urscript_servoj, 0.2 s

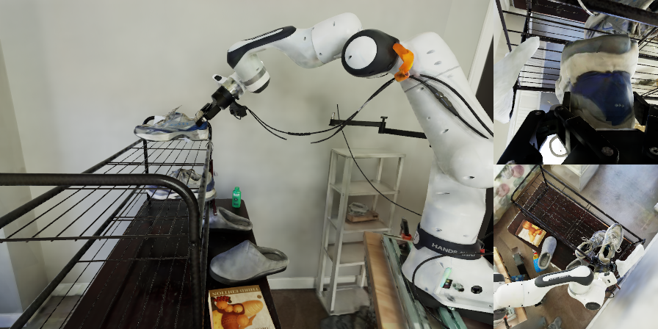R joints -11 31 -10 -77 55 121 -86, 801 -122 403, 53 50 -68, -69 73 0, 72. Camera 288 682 510, 33 -90 -27, -93 -36 5
servoj([-0.1880, 0.5433, -0.1795, -1.3431, 0.9675, 2.1189, -1.5052])
rq_move(44)

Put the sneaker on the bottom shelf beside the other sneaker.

servoj([-0.2014, 0.3828, -0.1894, -1.5137, 0.9541, 2.0659, -1.5583])
rq_move(160)
